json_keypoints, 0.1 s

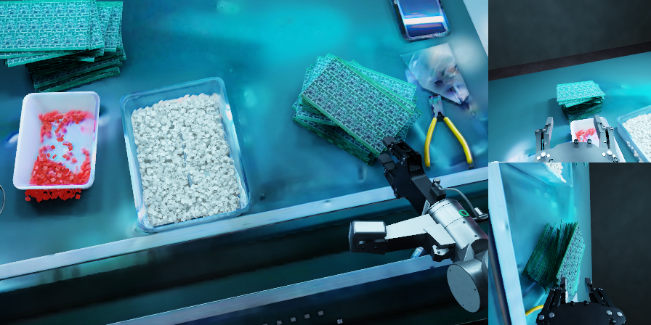R 437 -286 165, 90 17 -41, 43 -7 90, 31. L 572 346 286, 94 -24 -24, -25 -97 -3, 70. Camera 162 5 982, 34 -7 -94, -19 -98 0
{"right": {"points": [329.5, -306.4, 214.4, 426.0, -284.8, 141.7, 447.9, -288.2, 187.8]}, "left": {"points": [459.0, 374.3, 314.7, 560.6, 302.4, 284.1, 583.2, 389.6, 287.1]}}

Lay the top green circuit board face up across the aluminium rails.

{"right": {"points": [323.5, -301.4, 206.4, 421.9, -283.0, 135.7, 442.2, -284.3, 181.1]}}
